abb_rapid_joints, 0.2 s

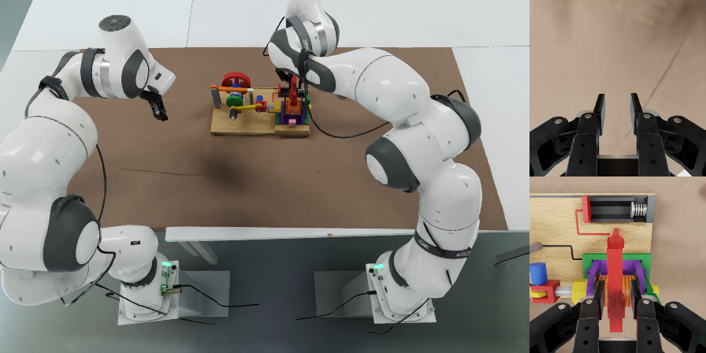R joints 52 22 -27 -89 10 110 26, 574 -82 163, 0 1 -100, -3 -100 -1, 31. L joints 0 -23 -16 -135 -7 114 66, 430 341 204, 1 0 -100, -95 -32 -1, 28. Camera -179 1 1049, 42 2 -91, 0 -100 -2
T_ROB_R: MoveAbsJ [51.9,22.4,-27.1,-89.3,9.6,110.0,26.5], vmax, fine, tool0;
T_ROB_R: g_MoveTo 30.5;
T_ROB_L: MoveAbsJ [0.3,-23.3,-15.6,-134.7,-7.0,113.6,65.7], vmax, fine, tool0;
T_ROB_L: g_MoveTo 27.9;

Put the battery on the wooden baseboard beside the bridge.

T_ROB_R: MoveAbsJ [51.5,21.8,-27.6,-85.2,9.6,105.1,28.3], vmax, fine, tool0;
T_ROB_L: g_MoveTo 27.6;
